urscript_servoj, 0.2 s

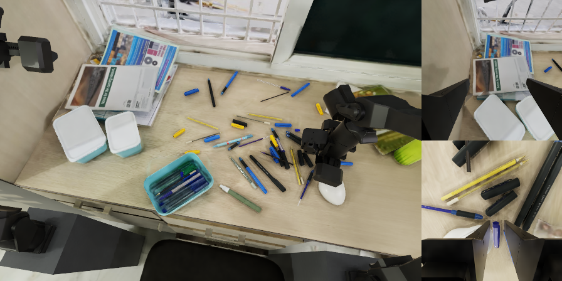R joints 14 105 65 -51 0 -62, 300 -324 23, -2 -1 -100, 97 -25 -2, 20. L joints 0 71 73 -44 -1 1, 355 399 276, 74 2 -67, 0 -100 -2, 86. Camera 15 -43 600, 48 6 -88, 13 -99 0
servoj([0.2374, 1.8332, 1.1348, -0.8939, 0.0038, -1.0862]) # right
rq_move(196) # right
servoj([0.0025, 1.2386, 1.2705, -0.7662, -0.0136, 0.0174]) # left
rq_move(0) # left

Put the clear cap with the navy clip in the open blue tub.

servoj([0.2376, 1.8422, 1.1237, -0.8773, 0.0024, -1.0844]) # right
rq_move(197) # right
